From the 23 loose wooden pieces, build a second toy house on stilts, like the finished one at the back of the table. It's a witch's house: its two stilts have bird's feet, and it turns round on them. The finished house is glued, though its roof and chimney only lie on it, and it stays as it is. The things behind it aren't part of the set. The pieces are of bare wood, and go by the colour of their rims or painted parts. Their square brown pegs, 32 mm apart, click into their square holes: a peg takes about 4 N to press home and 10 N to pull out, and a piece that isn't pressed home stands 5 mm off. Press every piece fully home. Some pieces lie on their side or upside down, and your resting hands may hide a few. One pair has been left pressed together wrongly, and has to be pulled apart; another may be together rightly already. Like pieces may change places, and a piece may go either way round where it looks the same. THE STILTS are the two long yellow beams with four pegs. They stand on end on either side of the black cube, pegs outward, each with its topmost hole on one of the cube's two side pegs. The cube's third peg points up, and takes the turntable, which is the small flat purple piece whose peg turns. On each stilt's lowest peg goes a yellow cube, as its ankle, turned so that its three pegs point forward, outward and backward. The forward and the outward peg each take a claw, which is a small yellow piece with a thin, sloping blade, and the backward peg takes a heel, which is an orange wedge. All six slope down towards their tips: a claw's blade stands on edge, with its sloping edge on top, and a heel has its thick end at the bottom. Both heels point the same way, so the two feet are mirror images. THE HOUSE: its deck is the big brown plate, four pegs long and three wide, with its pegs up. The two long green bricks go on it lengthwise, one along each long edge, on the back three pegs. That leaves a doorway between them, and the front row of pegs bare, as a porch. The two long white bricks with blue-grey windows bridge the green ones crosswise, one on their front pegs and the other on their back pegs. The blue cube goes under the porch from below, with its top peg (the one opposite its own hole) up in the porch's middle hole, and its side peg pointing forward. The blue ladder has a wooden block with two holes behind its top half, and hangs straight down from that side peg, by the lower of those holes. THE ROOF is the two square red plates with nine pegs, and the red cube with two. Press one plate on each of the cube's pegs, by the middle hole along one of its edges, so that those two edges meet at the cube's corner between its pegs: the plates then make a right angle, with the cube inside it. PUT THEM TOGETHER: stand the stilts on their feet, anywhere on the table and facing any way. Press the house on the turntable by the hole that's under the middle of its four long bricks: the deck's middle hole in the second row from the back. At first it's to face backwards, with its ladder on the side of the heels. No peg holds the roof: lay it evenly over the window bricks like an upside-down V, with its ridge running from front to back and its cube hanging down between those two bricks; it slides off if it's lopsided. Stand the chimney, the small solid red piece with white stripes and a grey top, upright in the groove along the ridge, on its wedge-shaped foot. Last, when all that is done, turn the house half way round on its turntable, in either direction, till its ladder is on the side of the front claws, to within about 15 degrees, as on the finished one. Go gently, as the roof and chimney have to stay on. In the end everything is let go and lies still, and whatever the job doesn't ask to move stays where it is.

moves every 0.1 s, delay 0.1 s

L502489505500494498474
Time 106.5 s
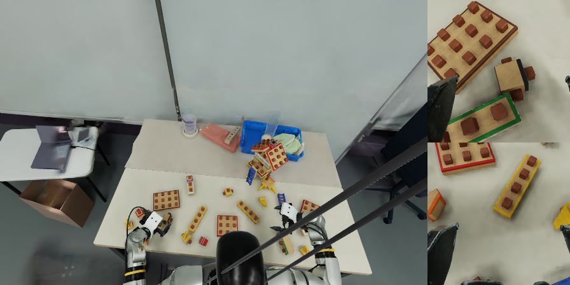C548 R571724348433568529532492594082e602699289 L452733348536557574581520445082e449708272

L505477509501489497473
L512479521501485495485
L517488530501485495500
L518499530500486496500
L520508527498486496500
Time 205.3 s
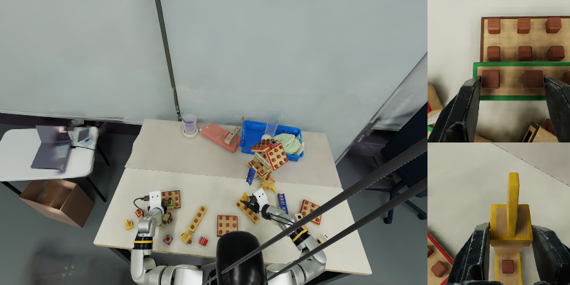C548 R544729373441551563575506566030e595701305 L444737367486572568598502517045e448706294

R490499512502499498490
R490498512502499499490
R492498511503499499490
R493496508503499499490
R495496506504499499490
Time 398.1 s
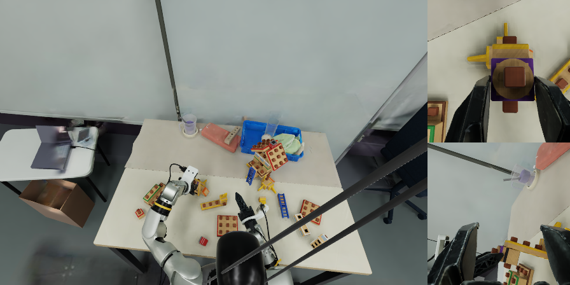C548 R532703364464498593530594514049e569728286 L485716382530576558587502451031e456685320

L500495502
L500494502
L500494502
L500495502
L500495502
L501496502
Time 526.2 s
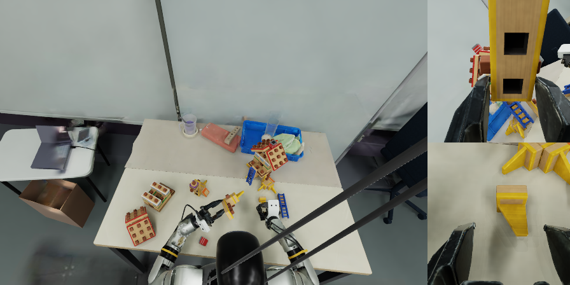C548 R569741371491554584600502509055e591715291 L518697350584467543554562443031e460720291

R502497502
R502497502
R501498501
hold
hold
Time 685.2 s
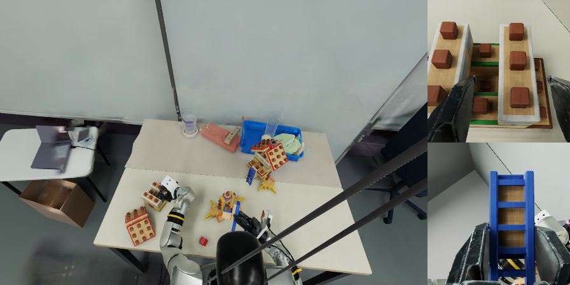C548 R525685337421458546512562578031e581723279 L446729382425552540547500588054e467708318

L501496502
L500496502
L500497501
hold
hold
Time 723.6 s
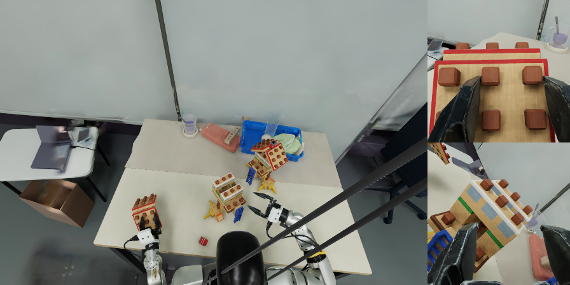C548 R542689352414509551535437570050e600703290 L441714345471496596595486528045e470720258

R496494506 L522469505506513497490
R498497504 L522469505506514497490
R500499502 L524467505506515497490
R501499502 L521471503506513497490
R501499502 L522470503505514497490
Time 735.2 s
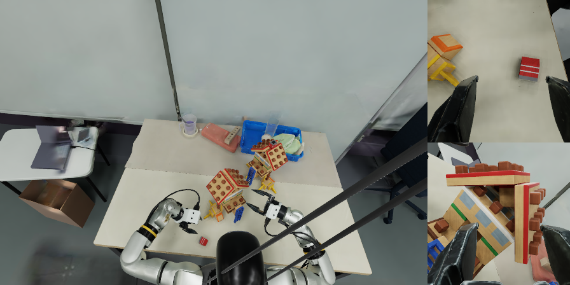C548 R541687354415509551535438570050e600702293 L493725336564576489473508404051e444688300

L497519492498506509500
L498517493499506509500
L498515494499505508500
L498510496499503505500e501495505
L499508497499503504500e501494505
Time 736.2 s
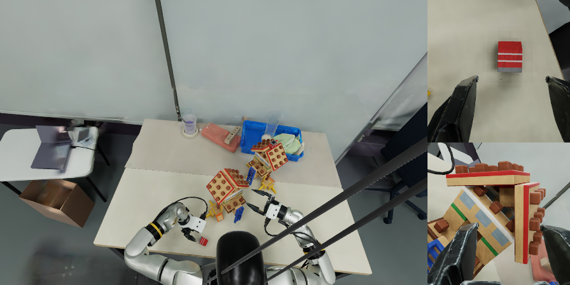C548 R541687354415509551535438570050e600702293 L492736332547586479459500409051e445689304

L498503499
Le500494502
Le500494502
hold
hold
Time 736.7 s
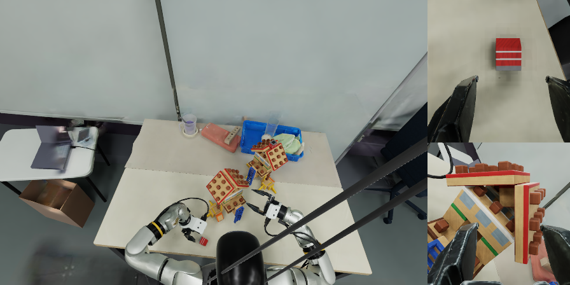C548 R541687354415509551535438570050e600702293 L492737331544587478457499410051e446688305

hold
hold
hold
hold
hold
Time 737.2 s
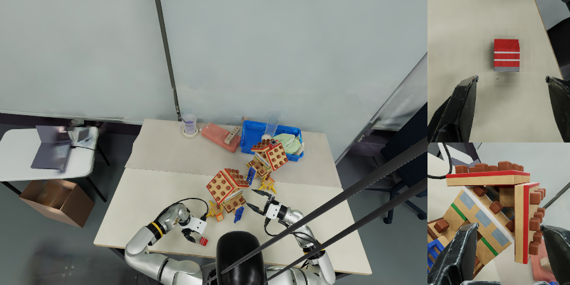C548 R541687354415509551535438570050e600702293 L492737331545587478458498409051e446688305

L504507500501500500500
L509514499502501500500
L510520497
L509520495
L507517494
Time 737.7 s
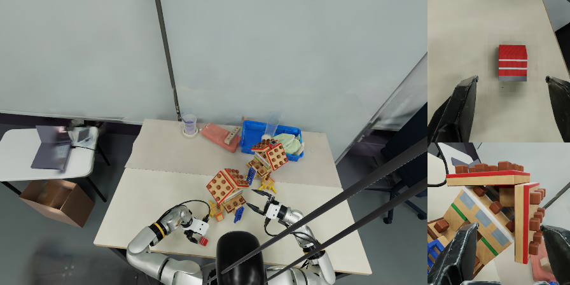C548 R541687354415509551535438570050e600702293 L495741331546587479459500409051e446690306

L505511496
L504510496
L505509496
L505510496
L504508497
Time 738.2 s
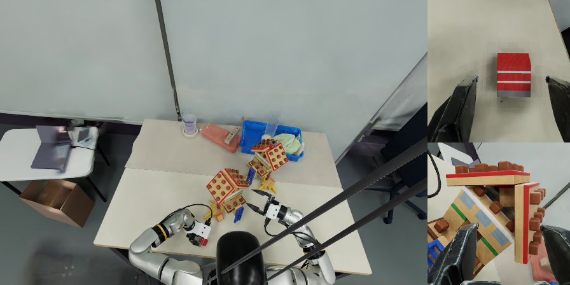C548 R541687354415509551535438570050e600702293 L497746330545587479458500409051e447693306

L504509497
L504509497
L503507497
L501504498
L501503498
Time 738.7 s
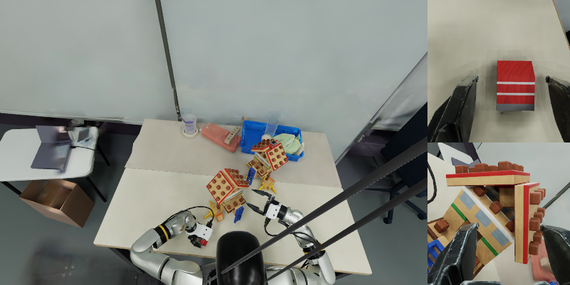C548 R541687354415509551535438570050e600702293 L498749329545587479458500409051e448695306

L501503499500501500460
L501502498500501500460
L501502498500501500463
L501501498500501500475
L501501498500501500475
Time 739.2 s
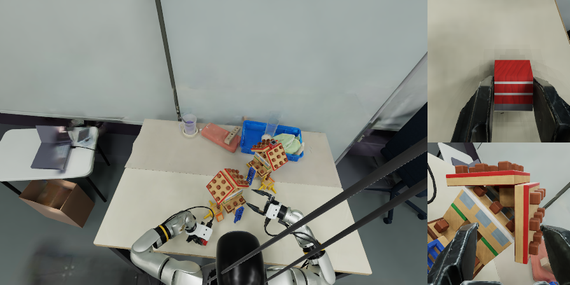C548 R541687354415509551535438570050e600702293 L498749329545587479458500409026e448695306

L501501498499500500475
L501501498
L501501498
L501501498
L501501498
L501501498
L501501498
L501501498
L501501498
L501491498
L501480498
L501479499500493500490
L503483502501486500490
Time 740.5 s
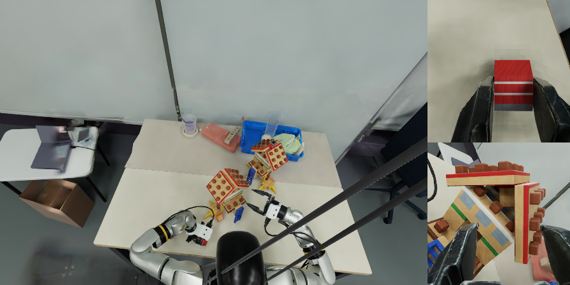C548 R541687354415509551535438570050e600702293 L498746329544587479459499409025e447694306

L504488502501481500490
L503490502500479500490
L502491503500479500490
L502491503500479500490
L501497503500483500490
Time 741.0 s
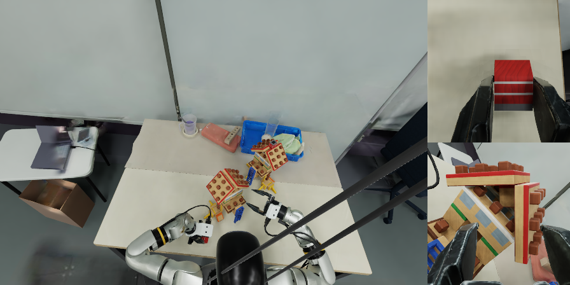C548 R541687354415509551535438570050e600702293 L499742329548588493485500401025e446691304

L500503502500488501490
L500506502500493501490
L502506501501497500490
L501507500
L501508500
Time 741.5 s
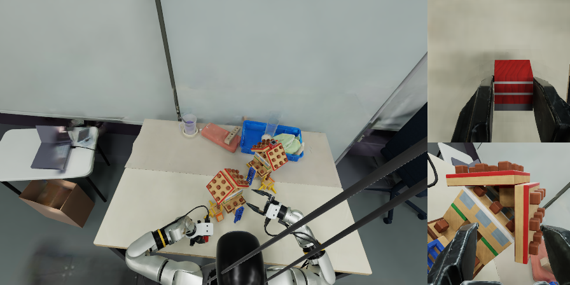C548 R541687354415509551535438570050e600702293 L499743330547588500500500400025e446692303

L500507501
L499505501
L499502501
hold
hold
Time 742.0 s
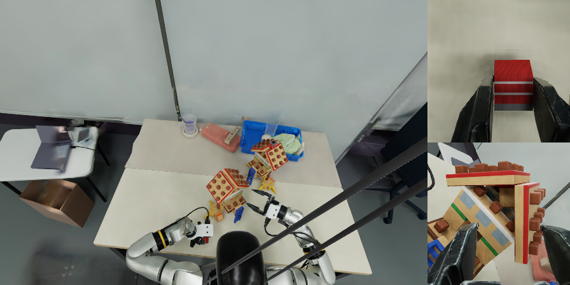C548 R541687354415509551535438570050e600702293 L499745330548588500500500400025e446693303

hold
L500503500
L500506500
L500507500
L500508501
L500508500
L500505500
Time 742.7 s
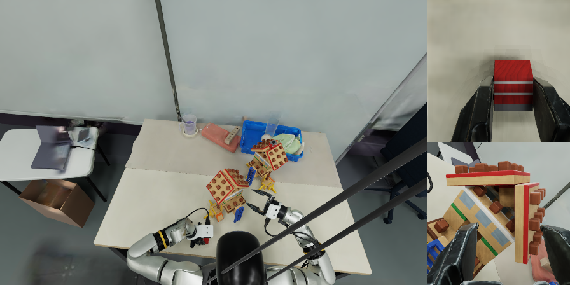C548 R541687354415509551535438570050e600702293 L499748330548588500500500400026e446694303

L500502500
hold
hold
R512507503496499500500 L500500500500500500519
R524514506491499500500 L500500500500500500519
R524525500487499501500 L495493500499500500516
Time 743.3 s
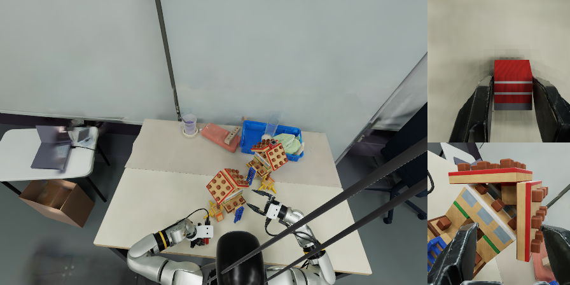C548 R542689354414511550534439572050e600702292 L499749330548588500500500400034e446694302

R517532491485498501500 L491485501
R509528488488497501500 L491482501
R497524484489497501500 L491479501
R488523479489497500500 L487477503
R481525475488496500500 L483476504
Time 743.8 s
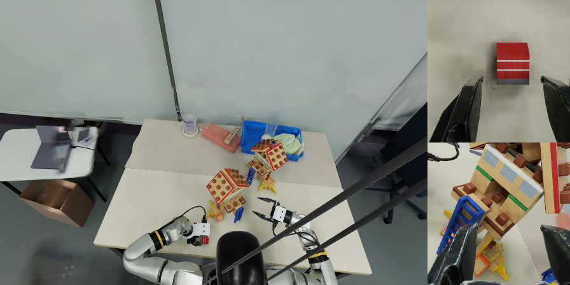C548 R548701350413521545532455583050e600703287 L495743330546589500500500400043e444690301

R478525474488495499500 L486479504
R477526474488495499500 L487482504
R478526474488495498500 L489485504
R476527476488495497500 L490487504
R474529477488495497500 L492489503
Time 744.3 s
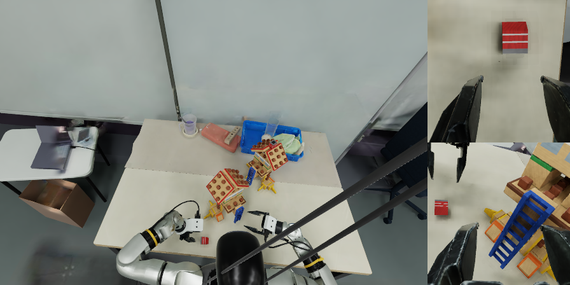C548 R539711340411529535526470592050e600704283 L488736332547588499499500400043e442683297

R474529479488495497500 L492491503
R472529481489494496500 L495494502
R470530484489493496500 L498496501
R470530484488493496500 L499497501
R469531487488493495500 L499498501
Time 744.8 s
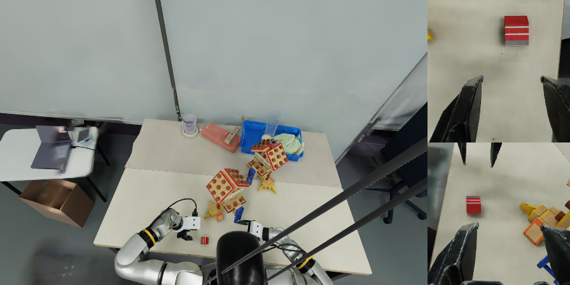C548 R527722333410538523517483597050e597707286 L486734332547588499499500400043e442681296

R470532490488493494500 L499498501
R472531492489493494500 L499498501
R481523493492496496500
R485521493493496496500
R486517495495496496500
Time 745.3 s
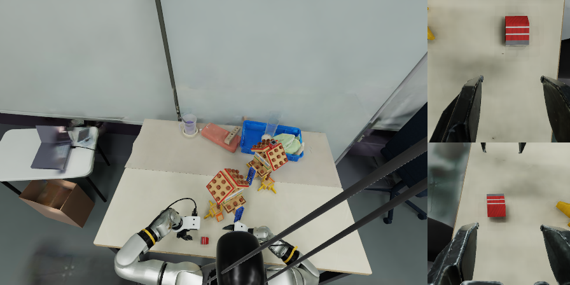C548 R516732330411545510508495600050e591713295 L486733333548588499499500400043e442680296

R485515496496496497500
R487513496496496497500
R489511496497497498500
R493507496498497498500
R493506495498498498500
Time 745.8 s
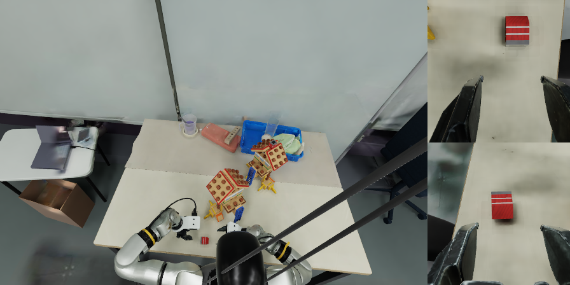C548 R511737330413549504505500600050e587715299 L486733333548588499499500400043e442680296

R492505496498497499500
R491506496498497499500
R492507497498497499500
R493505496499497499500
R495503496
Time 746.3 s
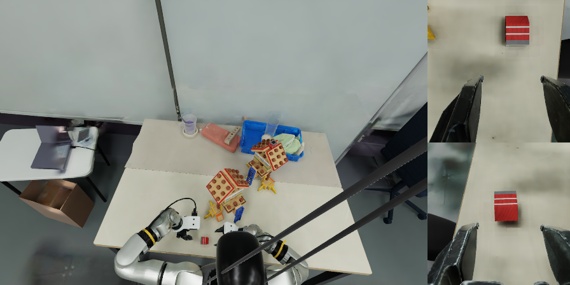C548 R509740330414551501502502600050e585716301 L486733333548588499499500400043e442680296

R497502496
R497500497
R497500497
R497499497
R498500498
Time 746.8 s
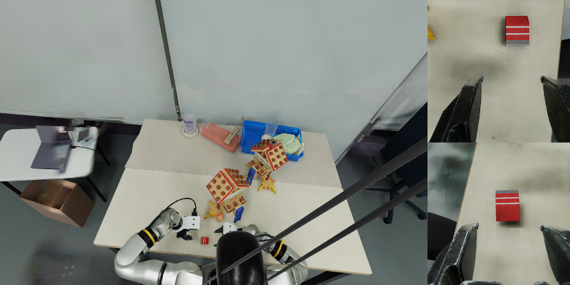C548 R508740329414551500501503600050e584717302 L486733333548588499499500400043e442680296

R498500498
hold
hold
hold
hold
R490502501500500500485
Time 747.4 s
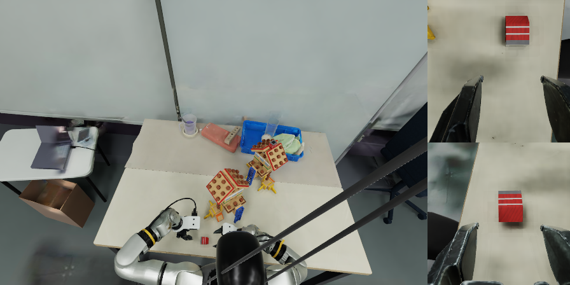C548 R508740329414551499501503600050e583717302 L486733333548588499499500400043e442680296

R480504501500500500485
R476509502499500500492
R481511502
R485512502499500498500
R490508501
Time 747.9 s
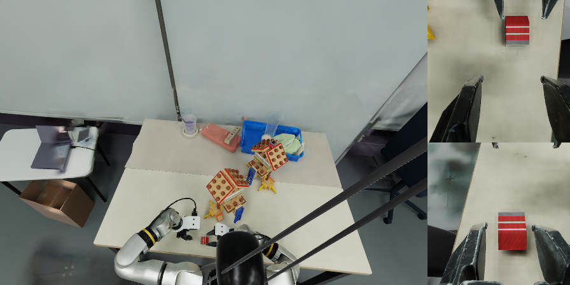C548 R500742329413550498499503600036e578719304 L486733333548588499499500400043e442680296

R495509501
R498510501
R498510501
R498510500
R498510499
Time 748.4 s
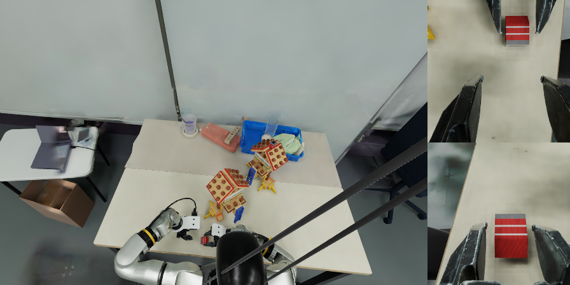C548 R497745329414551498499503600036e575720305 L486733333548588499499500400043e442680296

R498509499
R498507499
R499505499
R499503499
R499502499500500500464
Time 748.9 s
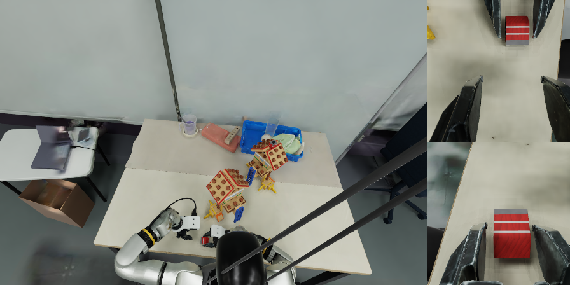C548 R497748329414551498499503600036e574721305 L486733333548588499499500400043e442680296

R499502499500500500464
R500501499500500500476
R500501499499500500476
R500501499499500500476
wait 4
L514498502501501494500
R501502500 L528496505501502488500
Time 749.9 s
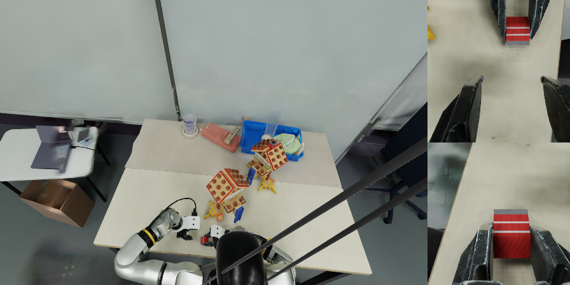C548 R496748329414551498499502600025e574721305 L486733333548588499499500400043e442681296

R502491500 L538490507501502483500
R503480499 L539484509500502481500
R502479499500500501490 L528486507500502486500
R511467497499502510490 L525477506500502484500
R523459494498503517490 L523467506501502482500
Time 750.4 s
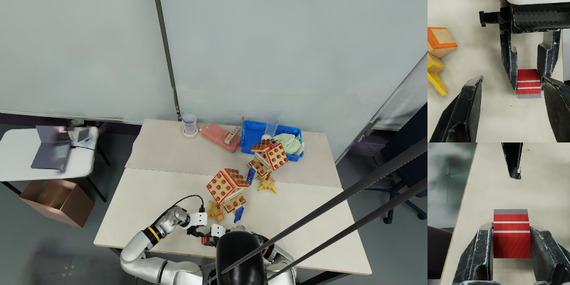C548 R498744329414551498500504600025e576720304 L500729335566575498496500400043e444687300

R531449490498503523490 L524456506500503478500
R530442490500503526490 L521452505500504477500
R529438492502503526490 L517450504500504477500
R528433495503503526490 L515449504501503477500
R526431498505502525490 L514449503501503477500
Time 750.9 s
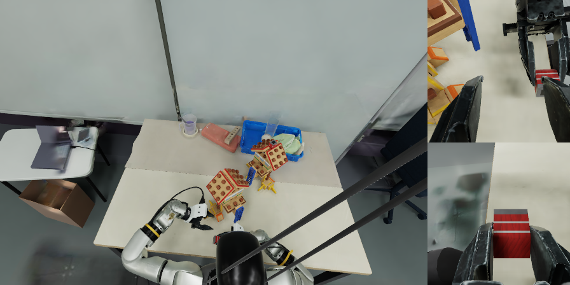C548 R512726325403524503505511599025e588717291 L508712337585552495493501400043e444687302

R526431499505502525490 L514449503501503476500
R525431501507502524490 L513449503501503476500
R525432500507502523490 L513449503500503477500
R525432500508502522490 L512449503500503477500
R525433500509502522490 L512450502500503477500
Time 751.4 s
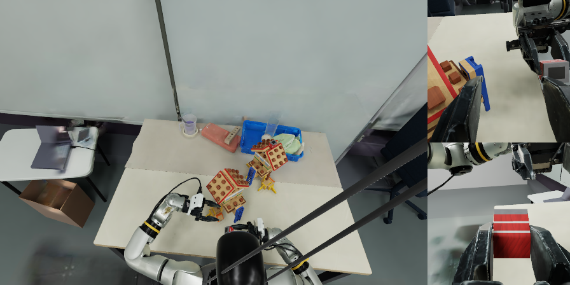C548 R522699325401490507507507600025e593713285 L513692339597521491490505401043e445689304

R524434501510501521490 L510452501500502477500
R523434501510501519490e508488511 L509451499501502477500
R510454505509501515490e501496517 L502467492501502480500
R498476508507501512490 L497483488501502483500
R492491510505500509490 L494494485501502487500
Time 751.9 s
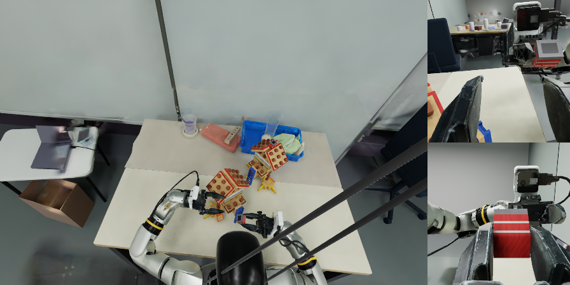C548 R530674327408462506508495600025e595711288 L516675339599490489490507401043e447692307

R491499510504501505490 L496494486502502489500
R495500506502501502490 L498494490502502493500
R496501504502501501490 L499497492502502495500
R495502503 L499500493502502495500
R494503504503500502490 L498502492501501495500
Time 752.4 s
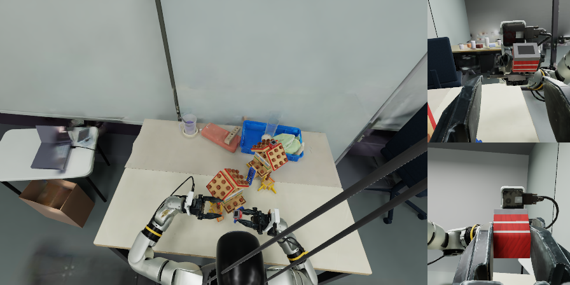C548 R527673329411455504508493599025e590715293 L514675335597478489491509401043e446696303

R494503504503500502490 L498503492502501495500
R495503504503500502490 L498503492502501496500
R497502502 L499501494502502497500
L501500495
L501499497
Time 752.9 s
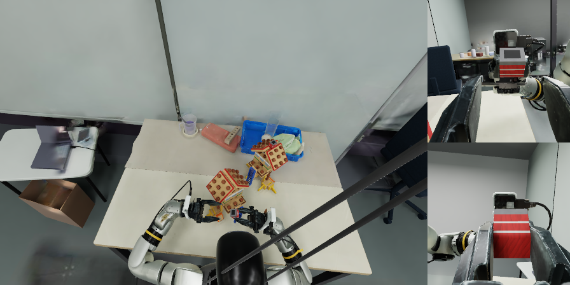C548 R525675331412453504509491599025e587717294 L513676334596473488491510401043e446699300

L502499497
L502499498
L502499498
L501499498
L501500498
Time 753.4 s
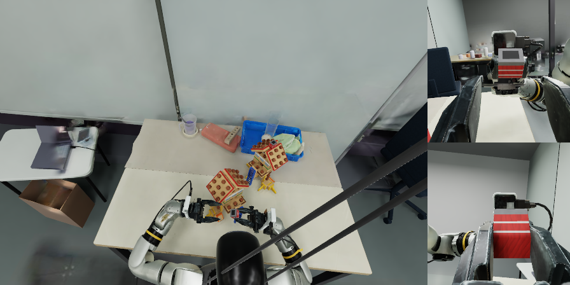C548 R525675331412453503509490599025e587717294 L513676333595472487490511401043e447699300

hold
hold
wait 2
L508499499
L515498497500499501500
L517499497
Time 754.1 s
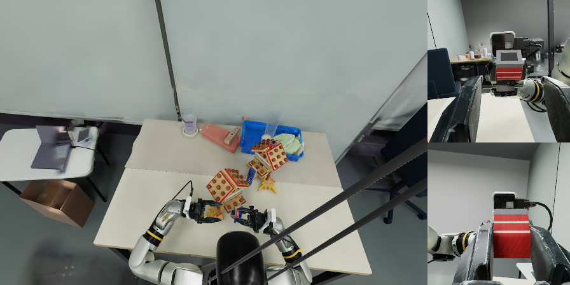C548 R525675331412453503509490599025e587717294 L514676332595472487490512401043e447699301

L515500498
L513499499
L511499499
L509500499
L506500500
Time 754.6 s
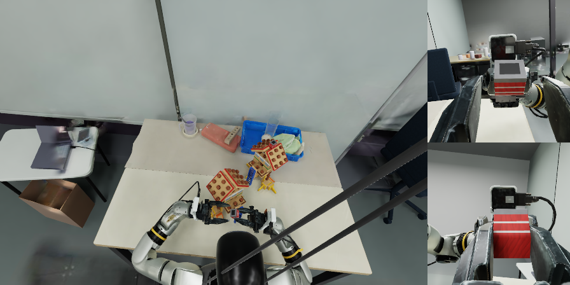C548 R525675331412453503509490599025e587717294 L520674331595473487490512401043e448700303

L506500500
L507500500
L507500499
L505500500
L503501500
